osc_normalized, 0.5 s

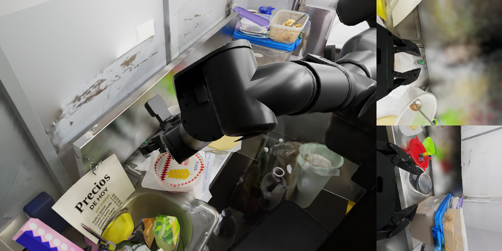R 377 -211 116, 95 19 -25, 19 -98 -2, 95. L 409 478 68, 70 13 -71, 17 -98 0, 42. Camera -159 757 740, 57 -46 -68, -62 -78 0

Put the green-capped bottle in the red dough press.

[0.000, 0.000, 0.000, 0.000, 0.000, 0.000, -1.00, 0.075, 0.015, -0.077, 0.000, 0.000, 0.000, 0.10]
